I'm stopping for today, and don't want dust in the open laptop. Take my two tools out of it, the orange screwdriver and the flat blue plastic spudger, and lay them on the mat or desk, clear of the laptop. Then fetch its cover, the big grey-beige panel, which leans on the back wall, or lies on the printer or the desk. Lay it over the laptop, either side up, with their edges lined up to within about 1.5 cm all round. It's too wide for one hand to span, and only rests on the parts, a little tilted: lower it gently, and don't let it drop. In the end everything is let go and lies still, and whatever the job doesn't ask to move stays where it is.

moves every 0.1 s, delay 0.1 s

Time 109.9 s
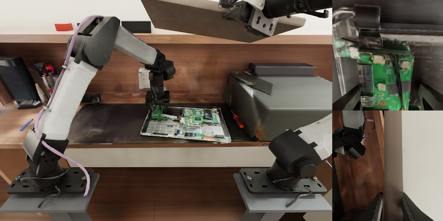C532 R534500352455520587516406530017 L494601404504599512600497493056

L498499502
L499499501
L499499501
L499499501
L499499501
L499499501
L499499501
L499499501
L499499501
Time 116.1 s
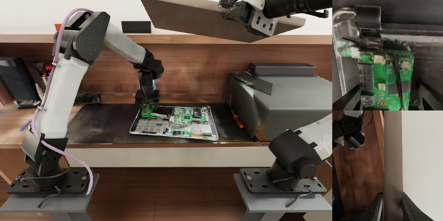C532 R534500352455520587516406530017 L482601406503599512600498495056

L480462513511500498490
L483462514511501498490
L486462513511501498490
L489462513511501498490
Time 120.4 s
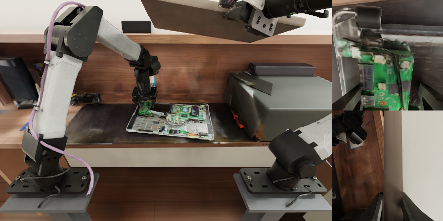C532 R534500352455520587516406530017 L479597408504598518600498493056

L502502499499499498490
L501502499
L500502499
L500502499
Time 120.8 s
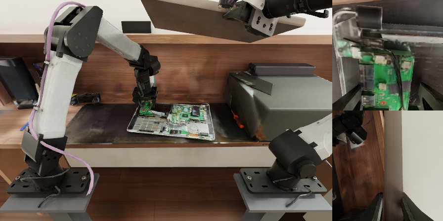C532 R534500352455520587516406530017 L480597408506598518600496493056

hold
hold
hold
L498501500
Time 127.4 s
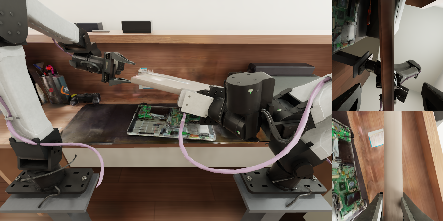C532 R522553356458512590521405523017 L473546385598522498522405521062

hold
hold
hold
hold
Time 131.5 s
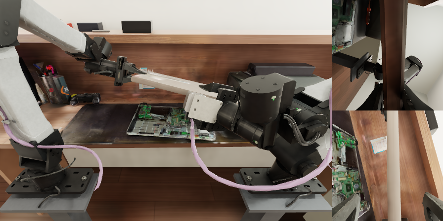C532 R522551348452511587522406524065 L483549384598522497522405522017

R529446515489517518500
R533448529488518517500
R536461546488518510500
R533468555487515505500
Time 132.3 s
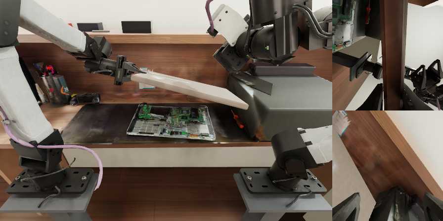C532 R544519372486523596562426527065 L483549384598522497522405523017

R532523533467509506500 L485523508508499501490
R536530525465511509500 L484530508509500501490
R537534513465512514500 L484532505509502501490
R537535506466514517500 L485532503509502500490
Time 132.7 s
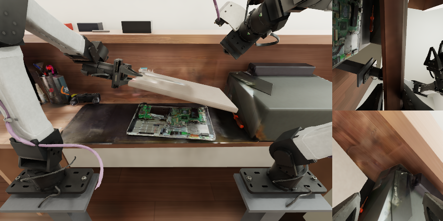C532 R557523388502551586571438534065 L478554388597523501522404515017

R537531498469515520500 L485530503510503500490
R536529496470516521500 L485527503511503499490
R528526494474514518500 L486524502510503499490
R519522493478511516500 L487522502510503498490
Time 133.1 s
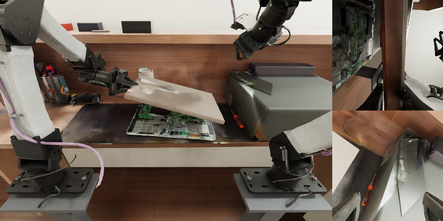C532 R574532392508574567587462532065 L473563391597525503524403505017

R506514491485505511500 L493514498506502498490
R499506491491502508500 L498507496503502497490
R497501491496500505500 L501502493500502497490
R498499493497500503500 L502501493498502497490
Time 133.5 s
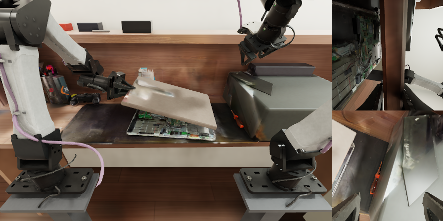C532 R577537391505583555592474530065 L470568393597525504525403496017

R499498494 L502501493497502497490
R500498494 L502501493496501497490
R500498496 L502501494496501497490
R501499497 L502501495497501498490
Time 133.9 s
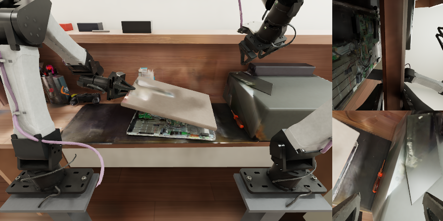C532 R576537390504584554592477531065 L470568392597524504525403495017

L502502496497500498490
L501502497
L501502497
L501502498
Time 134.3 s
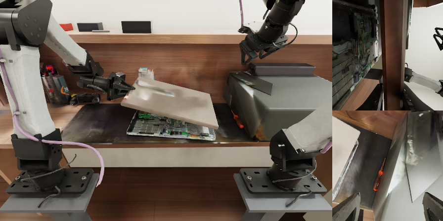C532 R577537389503585553593477530065 L470568392597522503523403497017

L500501498
hold
hold
hold
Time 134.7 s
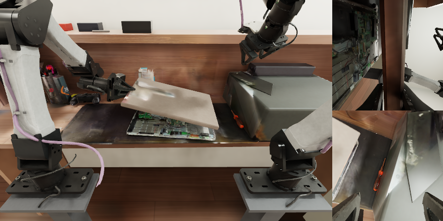C532 R577537389503585553593477530065 L470568391597522503522403498017

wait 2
L500505499
L501511499
L501515498
L501518499501501501490
L500518501
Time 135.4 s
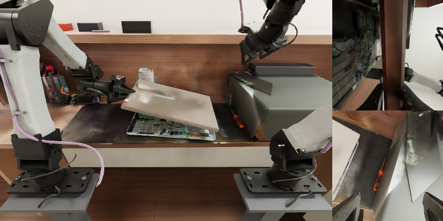C532 R577537389503585553593477530065 L470570390597522503522403498017

L500518501
L500515500
L501513500
L501511500
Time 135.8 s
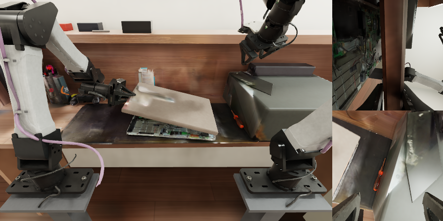C532 R577537389503585553593477530065 L470574390597522503522403498017

L500509500
L500508500
L501507500
L501507500
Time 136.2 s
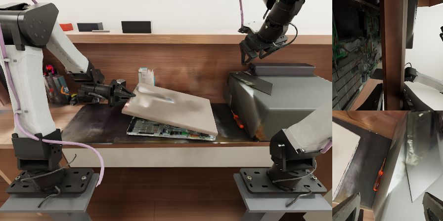C532 R577537389503585553593477530065 L470575390597522503522403497017

L500507500
L500506500
L500504500
hold
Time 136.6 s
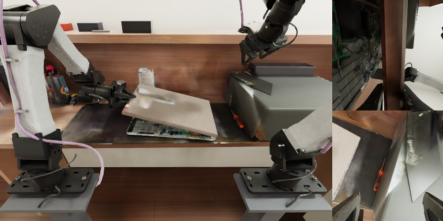C532 R577537389503585553593477530065 L470576390597522503522403498017

hold
hold
hold
hold
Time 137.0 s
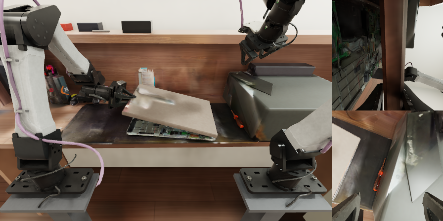C532 R577536390503585553593477530065 L470576390597522503522403497017

hold
hold
hold
L500500501501500500514
L500500501501500500506
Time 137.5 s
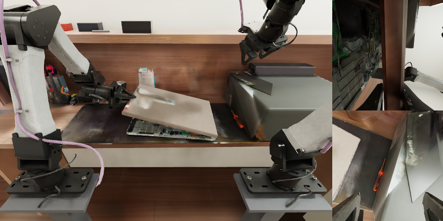C532 R577536390503585553593477530065 L470576390597522502522403498017

L500500501501500500505
L499503502
L499504502501499503500
L499505502501499503500
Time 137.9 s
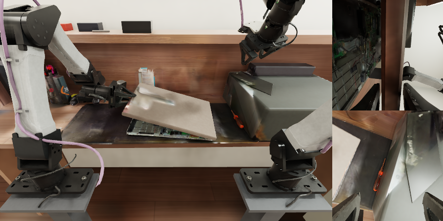C532 R577536390503585553593477530065 L470575390598520502520402498024

L499505501500499503500
L499512500499499504505
L498519499499499505505
L498529499499499506511
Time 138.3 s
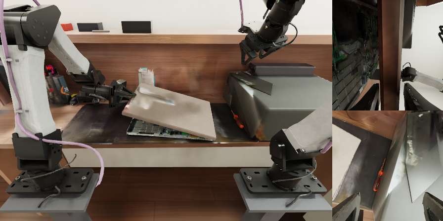C532 R577536390503585553593477530065 L470575391598520503520402495025

L498538497498499507508
L498542496498499508508
L498541497499500508500
L498535497500500507500
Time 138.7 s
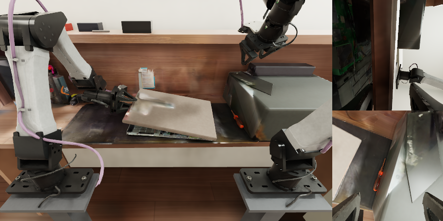C532 R577536390503585553593477530065 L470584391597524503524403496038

L499531497500500506500
L499525497500500506500
L499521496500500505500
L499519495499500505500
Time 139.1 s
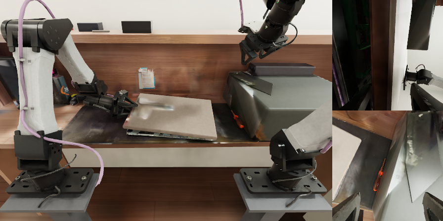C532 R577536390503585553593477530065 L470590392596527503527404495039

L499518494499500505500
L499516493498500504500
L499514493498500504500
L499513493498500504500
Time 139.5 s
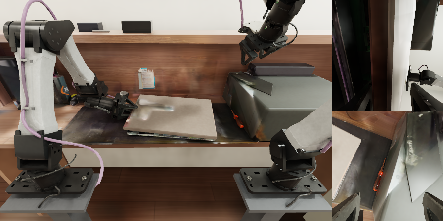C532 R577536390503585553593477530065 L470592392596528504529404494039

L499512493498500503500
L499511493498500503500
L499511493498500503500
L499510494498500503500
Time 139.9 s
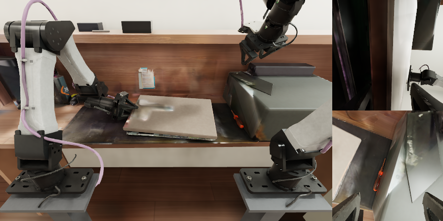C532 R577536390503585553593477530065 L470593392596529504529405494039

L499507496
L499504499
hold
hold
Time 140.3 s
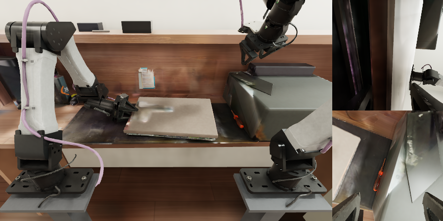C532 R577536390503585553593477530065 L470595390595531503531405495039

hold
L492501500
L484501501
L476499502
L469498503
L468482500498500505500
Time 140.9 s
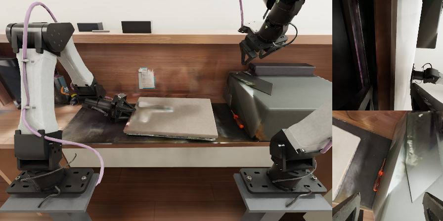C532 R577536390503585553593477530065 L466595391595531504531405493039

L472465496498501508500
L476450493498502511500
L476439494499501512500
L479443495499501511500
